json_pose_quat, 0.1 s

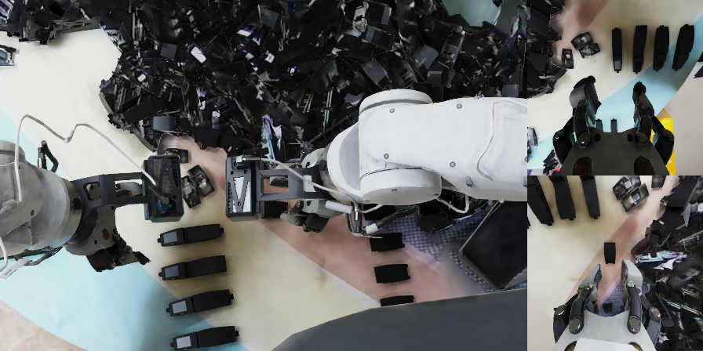R 381 -16 38, 5 42 -91, 99 -12 0, 33. L 367 173 61, -1 -43 -90, -100 1 0, 59. Camera 173 47 990, 25 -4 -97, -15 -99 0
{"right": {"position": [0.381, -0.016, 0.038], "rotation": [0.145, -0.731, -0.646, -0.163], "gripper": 0.033}, "left": {"position": [0.367, 0.173, 0.061], "rotation": [0.157, 0.686, -0.694, 0.152], "gripper": 0.059}}

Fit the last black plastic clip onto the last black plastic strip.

{"right": {"position": [0.379, 0.008, 0.033], "rotation": [0.146, -0.730, -0.647, -0.162]}, "left": {"position": [0.375, 0.206, 0.067], "rotation": [0.155, 0.689, -0.691, 0.154], "gripper": 0.060}}
